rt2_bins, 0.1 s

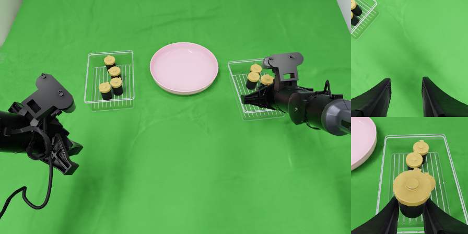R 517 -222 99, 73 14 -67, 19 -98 0, 27. L 287 190 201, 43 -28 -86, -65 -75 -8, 34. Camera 9 -25 688, 57 4 -82, 6 -100 0

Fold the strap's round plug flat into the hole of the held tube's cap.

0 132 129 119 127 128 129 221 126 137 130 125 125 145 151
